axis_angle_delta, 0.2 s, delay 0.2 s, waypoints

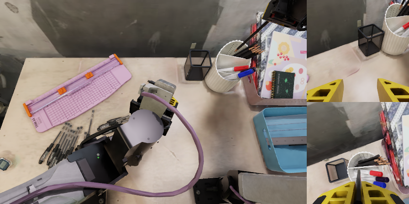R 378 -307 315, 59 -12 -80, -34 -93 -11, 6. L 249 -47 185, 80 -49 -34, -51 -86 2, 37. Camera 72 4 571, 39 -6 -92, -7 -100 3

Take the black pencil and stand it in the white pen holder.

right position: 1.5 -0.9 0.6; rotation: 0.13 -0.67 0.73 4.0; gripper: 0.0
left position: -1.1 1.9 -1.8; rotation: 0.82 0.51 0.27 4.2; gripper: 3.8
